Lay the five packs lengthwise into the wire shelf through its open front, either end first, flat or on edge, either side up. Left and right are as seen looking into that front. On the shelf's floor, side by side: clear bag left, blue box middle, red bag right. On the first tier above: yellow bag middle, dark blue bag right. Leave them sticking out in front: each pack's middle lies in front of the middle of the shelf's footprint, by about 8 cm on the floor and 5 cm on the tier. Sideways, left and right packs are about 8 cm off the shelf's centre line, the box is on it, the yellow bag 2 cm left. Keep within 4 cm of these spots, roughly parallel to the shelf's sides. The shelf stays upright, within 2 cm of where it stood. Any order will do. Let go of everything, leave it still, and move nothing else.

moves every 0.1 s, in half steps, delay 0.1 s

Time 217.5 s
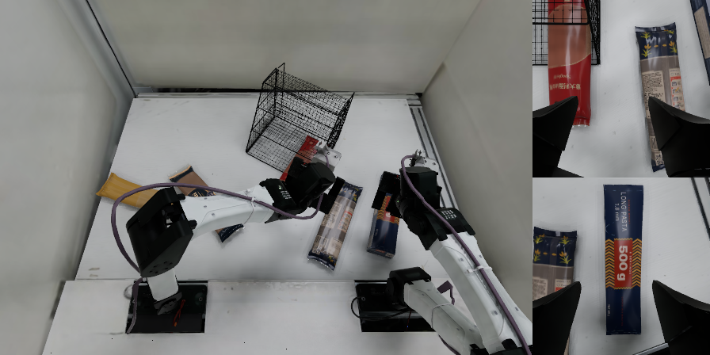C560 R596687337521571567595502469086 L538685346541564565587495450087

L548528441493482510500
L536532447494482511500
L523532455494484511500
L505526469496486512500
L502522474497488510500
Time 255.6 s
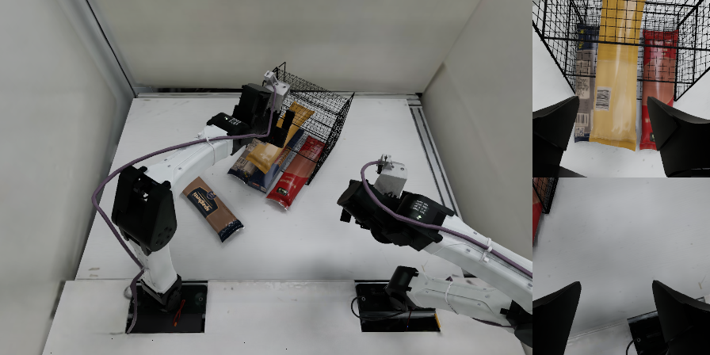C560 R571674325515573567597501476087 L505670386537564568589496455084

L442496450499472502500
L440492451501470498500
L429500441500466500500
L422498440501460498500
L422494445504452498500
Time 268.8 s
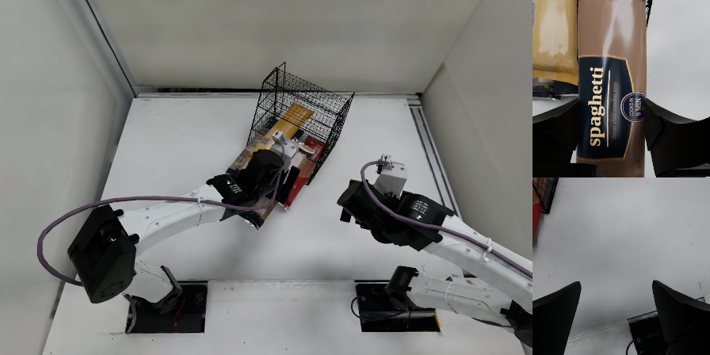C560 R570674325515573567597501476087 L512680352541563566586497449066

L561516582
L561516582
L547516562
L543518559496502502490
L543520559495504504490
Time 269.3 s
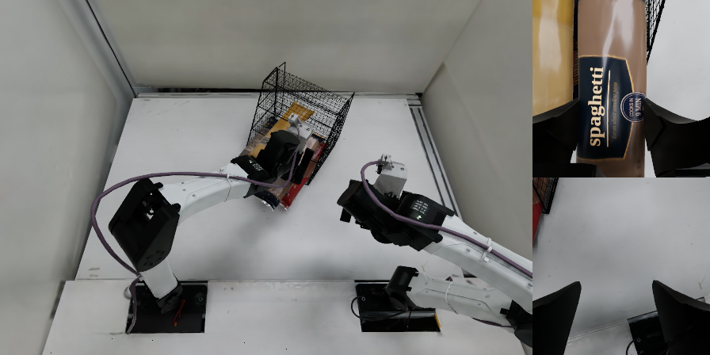C560 R570674325515573567597501476087 L522682367542561567586496450066

L537518547495504504490
L534526548494502505490
L532530548492502507490
L536530552492502507490
L535534553492502507490
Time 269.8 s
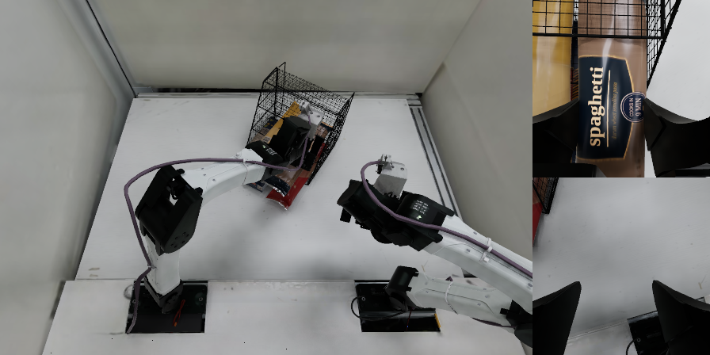C560 R570674325515573567597501476087 L530682378542561567586496450066

L523544537492502507490
L515548526492502507490
L509558512492504507490
L506562505492504507490
L503562500494504505490
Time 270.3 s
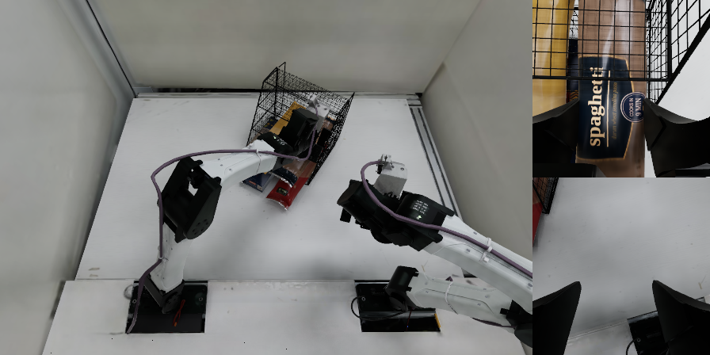C560 R570674325515573567597501476087 L535686386542562567586496450066

L503560500
L503548500497502500515
L500544497496502502515
L495548494495502504514
L485562484487502511500
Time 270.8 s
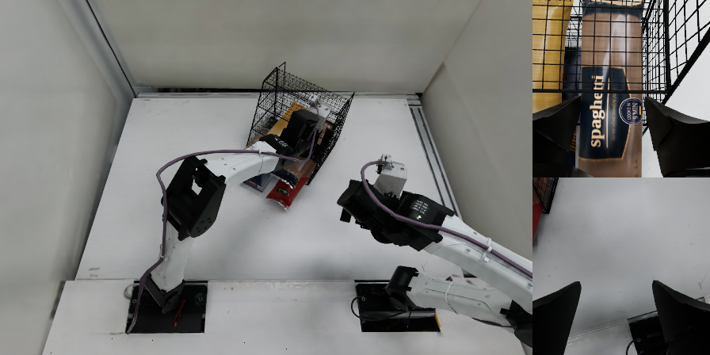C560 R570674325515573567597501476087 L537685389545556569586495449079

L479578475481502516500
L475586469479502519500
L474586468479502519500
L470560463479500519500
L471526461483502517500
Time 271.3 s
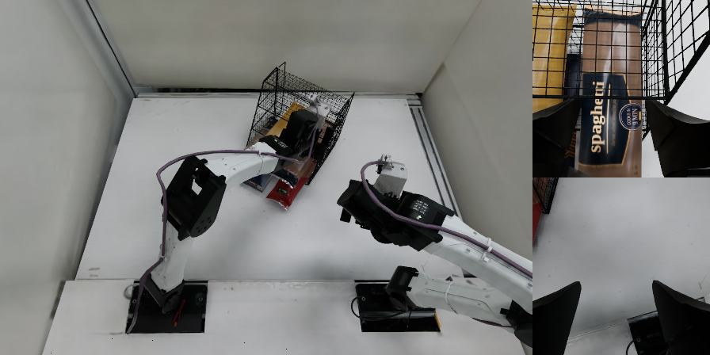C560 R570674325515573567597501476087 L537687389545556570586495449080

L471462459486500512500
L470406456492500507500
L459374438494500505500
L453344428
L464370444
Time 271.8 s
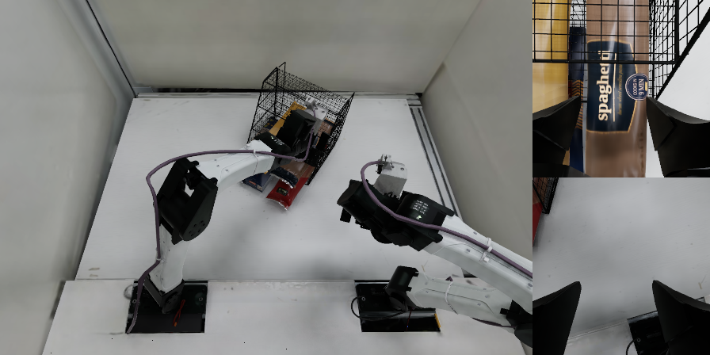C560 R570674325515573567597501476087 L531683382540565565586497449080

L460416436
L456472428
L445514412494500505500
L459516425494500505500
L461494432500500500508
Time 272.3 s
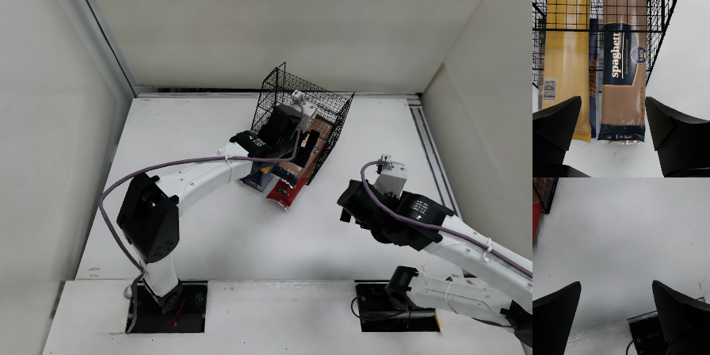C560 R570674325515573567597501476087 L521672371541564565586497449080

L462476437504500495508
L446482428502498497507
L458480442
L458476449
L453480453498498499500
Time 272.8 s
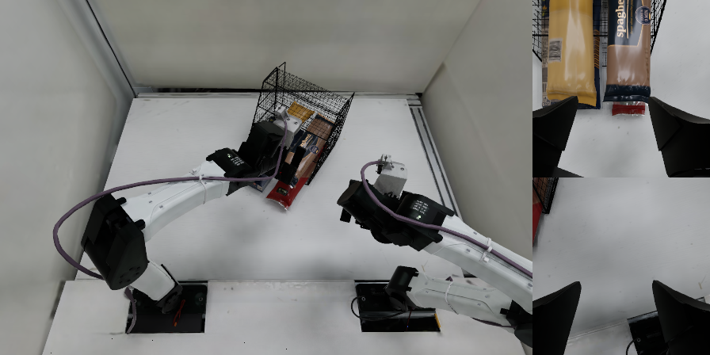C560 R570674325515573567597501476087 L511670360542564565586497448087

L444490451
L445488457
L460494466
L462502474494500505500
L465508477491500506500
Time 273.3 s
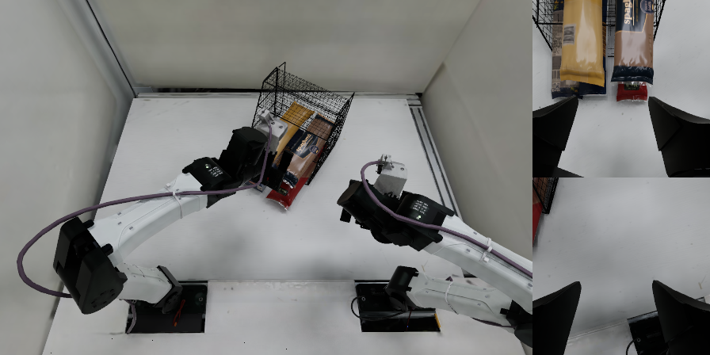C560 R570674325515573567597501476087 L504665354542561567586496449087

L465510477491502506500
L466506475492502507500
L472504477494502505500
L474504478494502505500
L475508479494502505500
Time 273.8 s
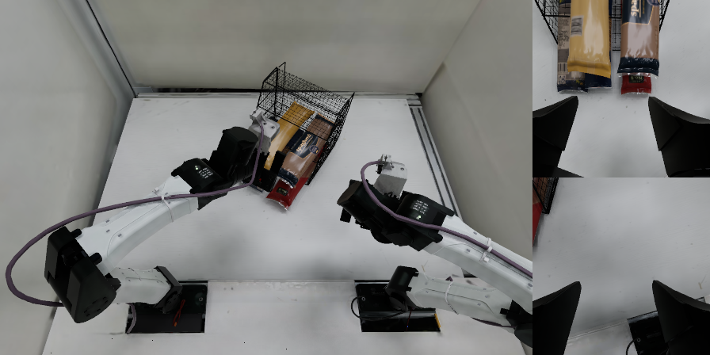C560 R570674325515573567597501476087 L499664353542562566586496449087

L473508480492502507500
L479508482494502505500
L485508484494502505500
L489510484494502505500
L491512486494502505500
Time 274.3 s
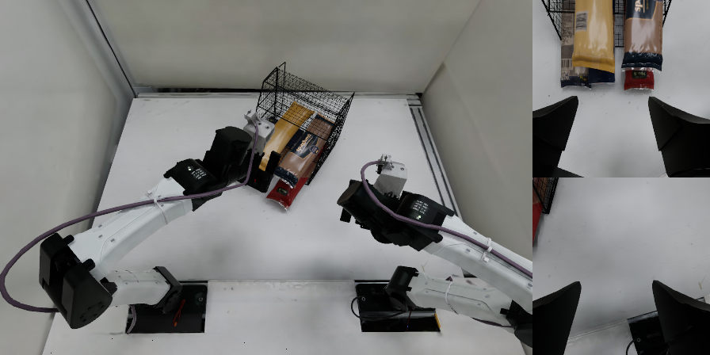C560 R570674325515573567597501476087 L496664352542563566586496449087

L492512487495502504500
L492510487495502504500
L494508488
L496506492
L498502496
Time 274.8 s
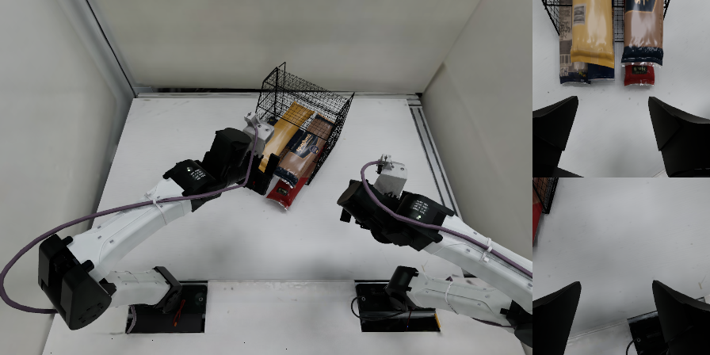C560 R570674325515573567597501476087 L495665350541565564586496449087

hold
hold
hold
hold
hold
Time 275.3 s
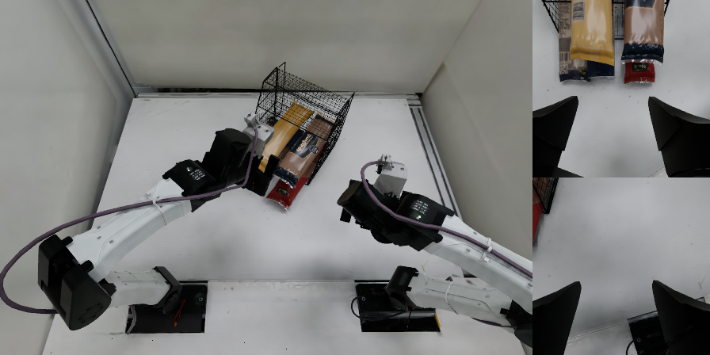C560 R570674325515573567597501476087 L495665350541566563586496449087

hold
hold
hold
hold
hold
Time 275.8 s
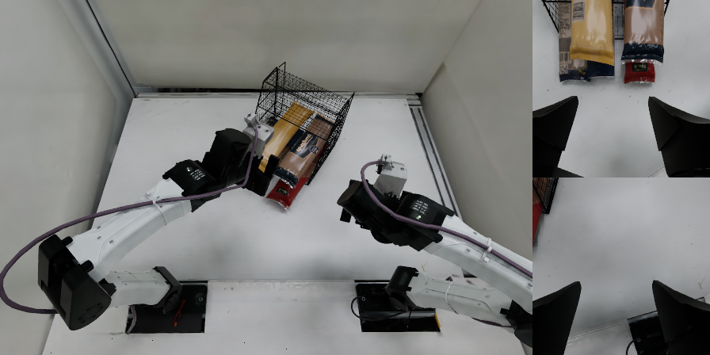C560 R570674325515573567597501476087 L495665350541566563586496449087

hold
hold
hold
hold
hold
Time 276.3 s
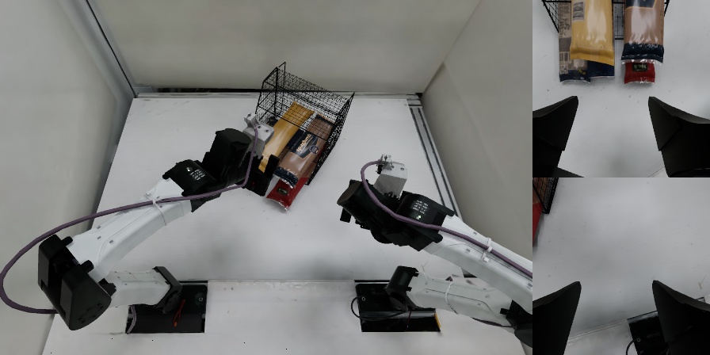C560 R570674325515573567597501476087 L495665350541566563586496449087

done
